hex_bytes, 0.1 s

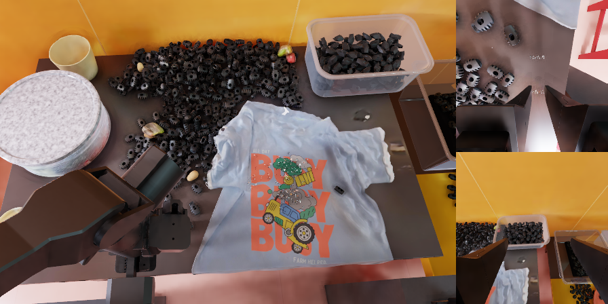R 350 269 312, -4 62 78, 100 2 4, 86. L -139 535 74, 0 100 0, 6 0 -100, 16. Camera 564, 0 91 42, 100 0 0

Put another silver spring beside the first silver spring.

8008008008008008000008027FD823800800800DB6
